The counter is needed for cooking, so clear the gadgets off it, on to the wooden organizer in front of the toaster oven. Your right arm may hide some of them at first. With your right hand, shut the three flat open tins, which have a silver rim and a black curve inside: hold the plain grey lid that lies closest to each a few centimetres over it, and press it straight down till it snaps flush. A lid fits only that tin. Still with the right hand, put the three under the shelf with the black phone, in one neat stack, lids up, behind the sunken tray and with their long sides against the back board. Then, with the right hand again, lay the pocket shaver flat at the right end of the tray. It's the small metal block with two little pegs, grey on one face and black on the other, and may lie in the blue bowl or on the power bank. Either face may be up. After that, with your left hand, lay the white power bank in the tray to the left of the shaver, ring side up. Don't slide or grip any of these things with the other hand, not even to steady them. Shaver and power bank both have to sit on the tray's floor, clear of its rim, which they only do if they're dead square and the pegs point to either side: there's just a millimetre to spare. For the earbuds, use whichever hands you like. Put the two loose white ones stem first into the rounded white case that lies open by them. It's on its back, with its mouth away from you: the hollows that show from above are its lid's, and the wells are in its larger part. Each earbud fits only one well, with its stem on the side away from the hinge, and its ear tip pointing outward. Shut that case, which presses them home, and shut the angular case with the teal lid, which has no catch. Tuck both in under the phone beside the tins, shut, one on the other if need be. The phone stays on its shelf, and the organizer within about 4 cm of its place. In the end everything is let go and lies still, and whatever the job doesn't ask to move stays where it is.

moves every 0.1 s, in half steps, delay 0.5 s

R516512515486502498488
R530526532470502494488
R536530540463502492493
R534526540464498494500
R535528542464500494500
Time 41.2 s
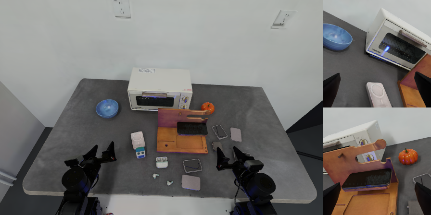C550 R573654328476511597593532519088 L442654329516517597587451494088

R536530540463500492500
R538532539463500492500
R538532539463502492500
R538534539462502491500
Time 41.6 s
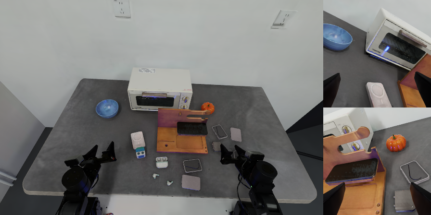C550 R580660334481534592594532508076 L442654329516517597587451494088

R541534539462502491500
R545534537462504491500
R543536536460504492500
R543536536460502492500
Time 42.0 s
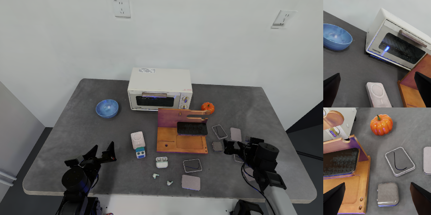C550 R587666342483556581595530499076 L442654329516517597587451494088

R542538534457502493500
R540536533459504491500
R542538532457504493500
R543538530457504493500
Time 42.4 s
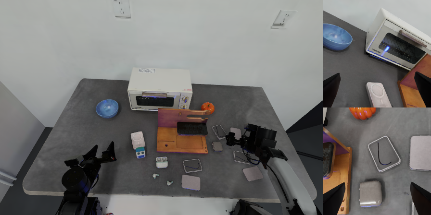C550 R595672350487576564597524490076 L442654329516517597587451494088

R542538529457502493500
R524526512472502495500
R521526509473502496500
R524524515473502496500
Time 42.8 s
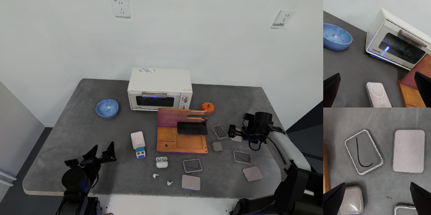C550 R603678358492590543597516483076 L442654329516517597587451494088

R524528518473502496500
R514520502480502498500
R511516503483502498500
R513516504483500498500
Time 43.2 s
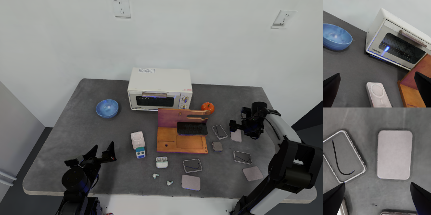C550 R608682363495597525597510480076 L442654329516517597587451494088

R514520505483500498500
R511518503484500499500
R510516504486502498500
R510516501486502498500
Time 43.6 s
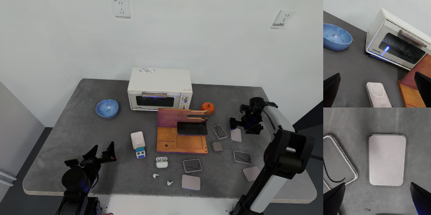C550 R612685366497599514597506478076 L442654329516517597587451494088

R510518501484502499500
R507514498489502500500
R504512496492502500500
R501508496
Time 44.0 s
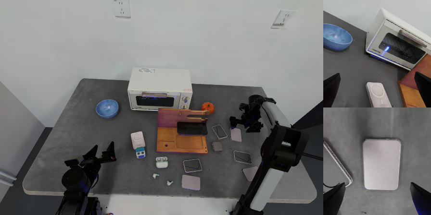C550 R614687368499600507597503477076 L442654329516517597587451494088

R501510496
R500510494
R500510494
R501508496
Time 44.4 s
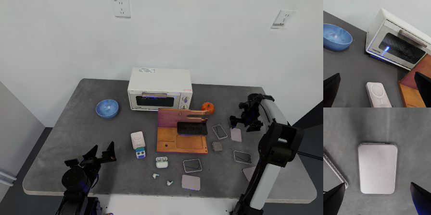C550 R615688369499600502597501477076 L442654329516517597587451494088

R500506497
hold
hold
hold
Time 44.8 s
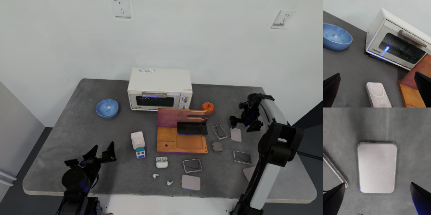C550 R615689369499600501597501477076 L442654329516517597587451494088

R499518501
R499532501
R499536504
R499530507
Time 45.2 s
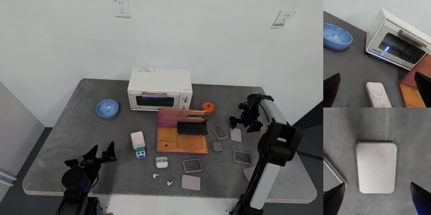C550 R615689369499600500597501476076 L442654329516517597587451494088

R499522507
R497516506
R497512506
R500514506
R500516506
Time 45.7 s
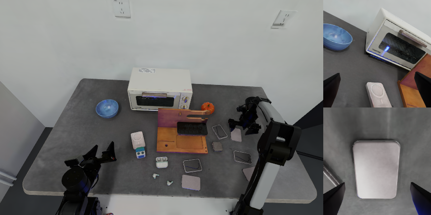C550 R615695368499600499597501476076 L442654329516517597587450494088

R502516504
R502512504
R502506504
R499502504
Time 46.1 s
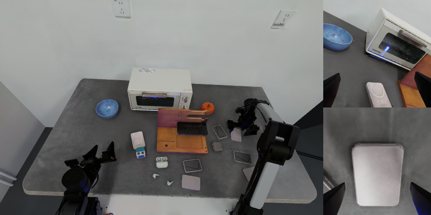C550 R615698368499600499597501476076 L442654329516517597587450494088

hold
hold
hold
hold
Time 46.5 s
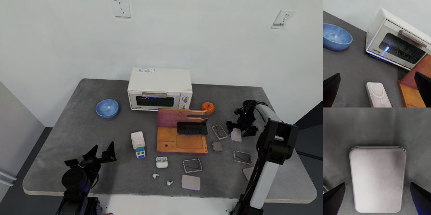C550 R615700368499600499597501476076 L442654329516517597587450494088

R500500503503498500460
R500500503503498500460
R499500501501498501460
R499500501500500500460
R499500501500500500460
R499500501500500500460
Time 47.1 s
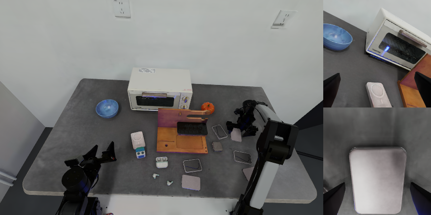C550 R615700368500600499597499476062 L442654329516517597587450494088

R500488500
R500476500
R500466497
R501462496
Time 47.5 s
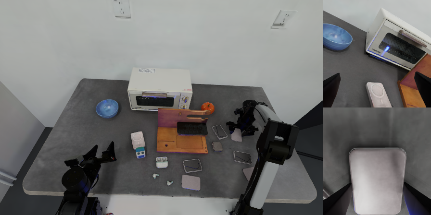C550 R615700369500600500597500476059 L442654329516517597587450494088

R497462497500498500490
R493464496499494501490
R470472499497480500490
R452482501499468499490
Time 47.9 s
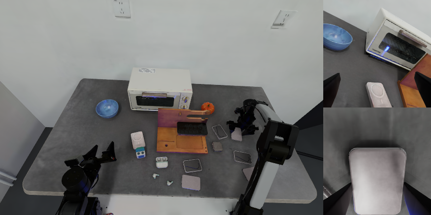C550 R615698369500600500597500476059 L442654329516517597587450494088

R439488503499460499490
R442488503499458499490
R467490499499474499490
R473490499499478499490
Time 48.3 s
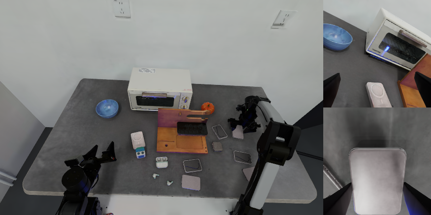C550 R614692370500600500598500480059 L442654329516517597587450494088

R472490501500478497490
R468490502500476497490
R477492501499482499490
R487492499499486499490
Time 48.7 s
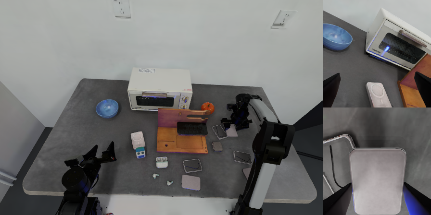C550 R602691371499600500600501505059 L442654329516517597587450494088

R489494497499488499490
R486496498499488499490
R484494499499488499490
R493494499499492499490
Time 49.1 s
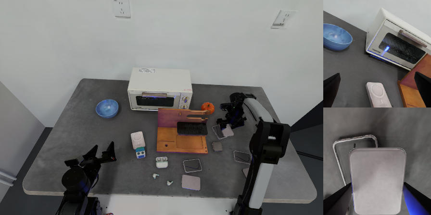C550 R596690372500600500598500518059 L442654329516517597587450494088

R493496499499492499490
R491498497499492499490
R491498497499494499490
R496498496
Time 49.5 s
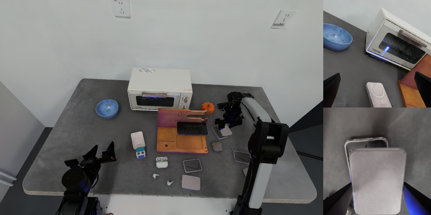C550 R594690372499600500597501525059 L442654329516517597587450494088

R498498496499496499490
hold
hold
R503498497
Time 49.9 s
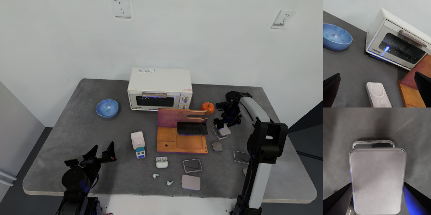C550 R592689373499600500596501530059 L442654329516517597587450494088

R503498497
hold
hold
hold
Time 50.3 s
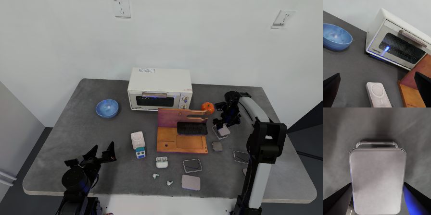C550 R592689373499600500595501531059 L442654329516517597587450494088

hold
R500516500
R499532501499500499490
R499526501
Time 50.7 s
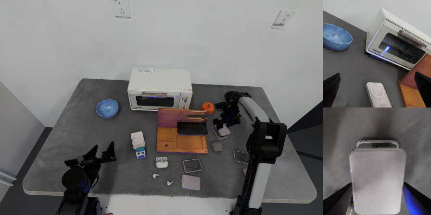C550 R592689372499600499595501531059 L442654329516517597587450494088

R499524504
R500524503
R500526503
R500520503
R500516503
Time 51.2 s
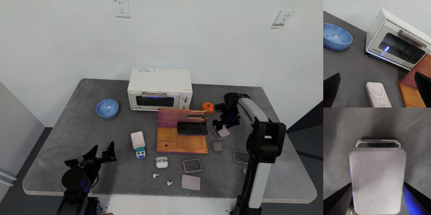C550 R591693372500600498595501532059 L442654329516517597587450494088

R500516503
R499514501
R499516501
R500520500
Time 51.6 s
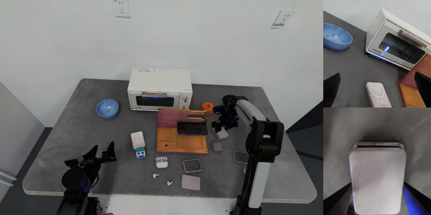C550 R591696372500600498595501532059 L442654329516517597587450494088

R500520500
R499514501
R500510500
R500510497
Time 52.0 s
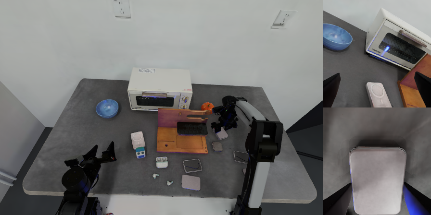C550 R591698372500600499595501532059 L442654329516517597587450494088

R500510497
R501510499
R501510499
R499510499
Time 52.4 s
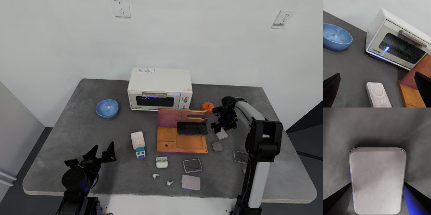C550 R591699372500600499595500532059 L442654329516517597587450494088

R499508499
R500508500
R501508499
R501508499
R500508500
R500508500
R500508500
R500508500
R500508500
R501494499
R501480499
R500468497
R500458497
R497446494501496499490
R495438487503494500490
R485420466503478500490
R476406447501464501490
R470414433500456500490
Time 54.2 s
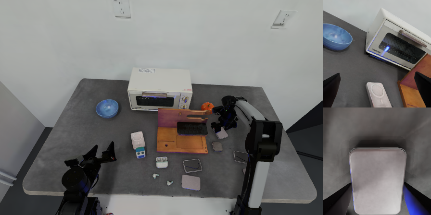C550 R591696372500600498595500532059 L442654329516517597587450494088

R470430430500456500490
R474458428500456500490
R477474428501456499490
R480486428503454500490
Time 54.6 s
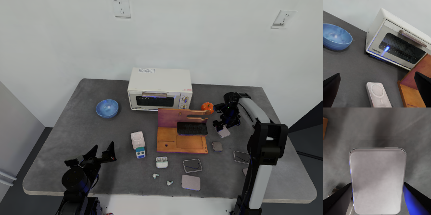C550 R590684367501600499591500541059 L442654329516517597587450494088

R480490431504454501490
R481500433504456501490
R483508434504456501490
R489504459504470501490
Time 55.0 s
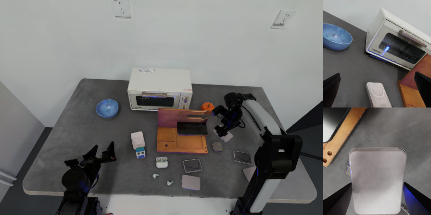C550 R584676353501600497577501564059 L442654329516517597587450494088

R494516466504474501490
R492534462506472500490
R492538454504470501490
R492538465504474501490
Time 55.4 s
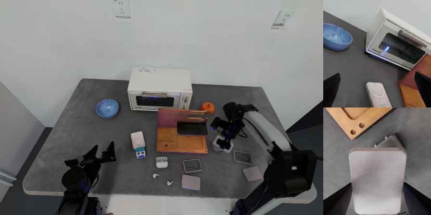C550 R581678339502600497556502583059 L442654329516517597587450494088

R492534476506480503490
R492532482506484503490
R494522486506486503490
R494514492506488503490
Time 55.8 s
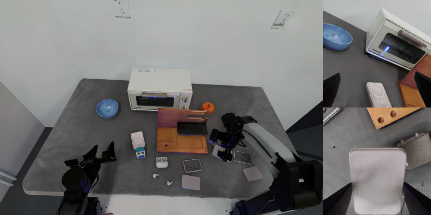C550 R580685330502600497542502591059 L442654329516517597587450494088

R496510499504494501490
R494510503
R496510504
R496508504
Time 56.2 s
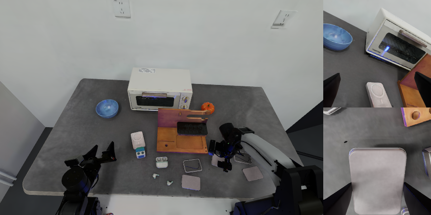C550 R580693325502600497532502595059 L442654329516517597587450494088

R496506504
R497506503
R499506504
R499500504
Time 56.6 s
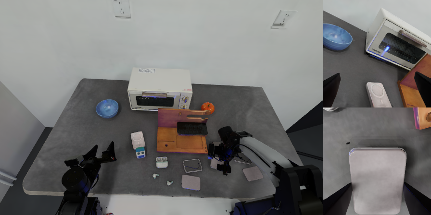C550 R579696324502600498530501595059 L442654329516517597587450494088

hold
hold
hold
hold
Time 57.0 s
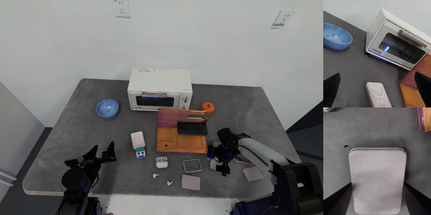C550 R579699324502600499530500595059 L442654329516517597587450494088

R499498499501498501518
R499498499501498501518
R499498499500498500515
R497496503
R500496503
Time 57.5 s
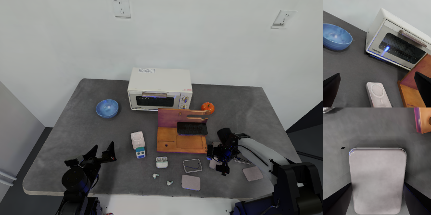C550 R579699325502600499530500595059 L442654329516517597587450494088

hold
hold
R500488500
R500480500
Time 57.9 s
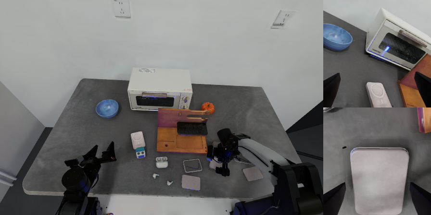C550 R579699324502600500529500596075 L442654329516517597587450494088

R500474500
R500474497
R496474496
R491474492
R468482478499498501500
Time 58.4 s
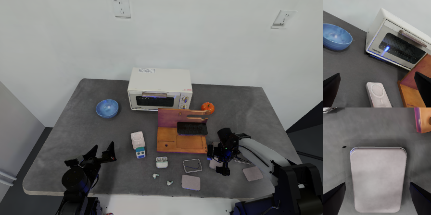C550 R579697325502600500529499596075 L442654329516517597587450494088

R447490466499496501500
R437496462499496501500
R435498461499498501500
R435498461499498501500
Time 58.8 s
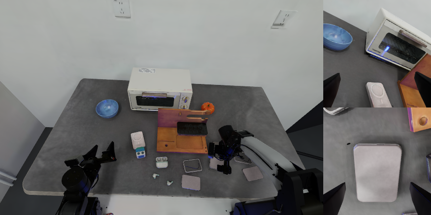C550 R578692324502600500528499596075 L442654329516517597587450494088

R435496461
R435496461499500501500
R437496462501500501500
R441496466501498501500
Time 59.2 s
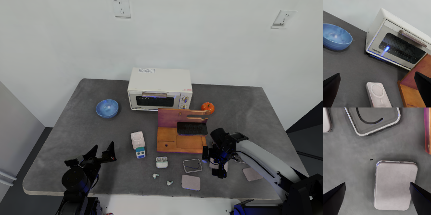C550 R567690318501600500523499597075 L442654329516517597587450494088

R461496480
R468496484
R470498485500502500500
R470498485
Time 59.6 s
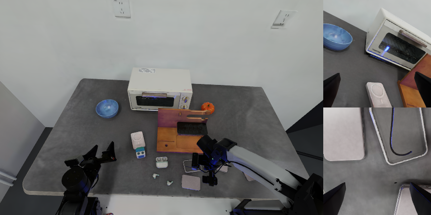C550 R555689310501600500519500598075 L442654329516517597587450494088

R476498488500500500500
R481498491
R486500492
R486500495
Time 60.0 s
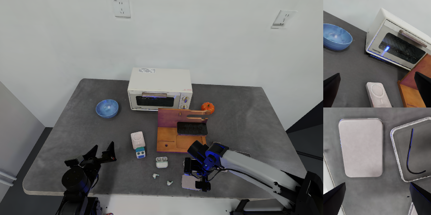C550 R547689306500600500518500598075 L442654329516517597587450494088

R484500493
R486498495501500501500
R487498496
R489498497
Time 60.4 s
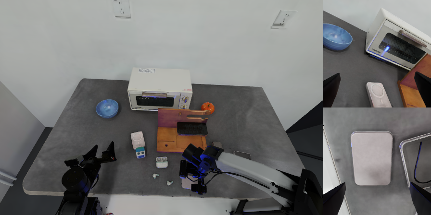C550 R544689304500600500517500599075 L442654329516517597587450494088

R493500499
hold
hold
hold
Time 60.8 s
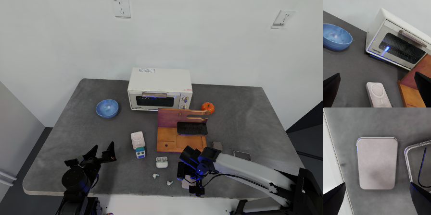C550 R541688303500600500516500599075 L442654329516517597587450494088

R497520503
R499536504
R497540506
R496532507
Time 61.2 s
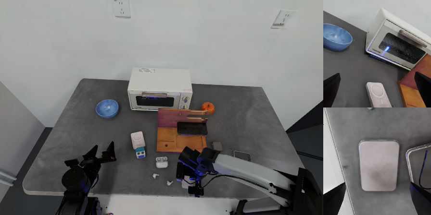C550 R541688302500600500516500599075 L442654329516517597587450494088

R496524507
R497518506
R499514504
R499516504
R499516504
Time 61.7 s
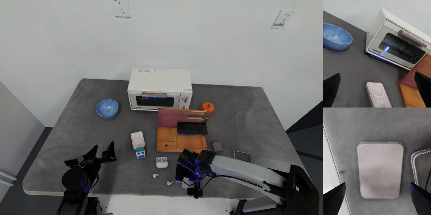C550 R541695302501600500516500599075 L442654329516517597587450494088

R499516504
R499516504
R500510503
R500504503
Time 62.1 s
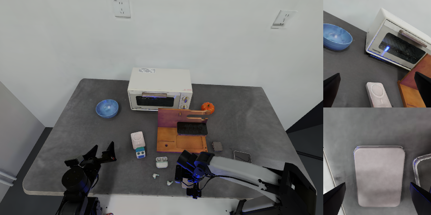C550 R540698303501600500517500599075 L442654329516517597587450494088

hold
hold
R500502503500500500460
R499500501500500500460
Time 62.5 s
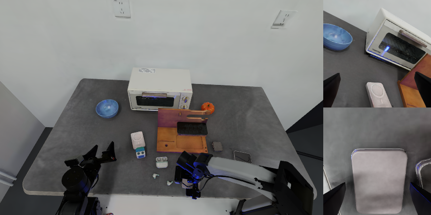C550 R540700303501600500517500599075 L442654329516517597587450494088

R500500500500500500460
R500500500500500500460
R500500500500500500460
R500500500500500500460
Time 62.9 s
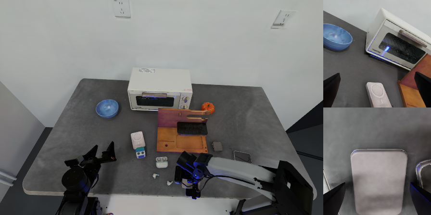C550 R540700303500600500517500599062 L442654329516517597587450494088

R500488500
R500476500
R500466500
R503466497
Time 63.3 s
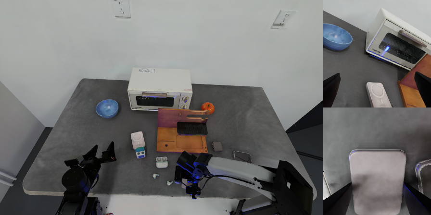C550 R540700303500600500517500599059 L442654329516517597587450494088

R506468503499498499490
R507468510499496499490
R514476535499484499490
R517484552499476499490
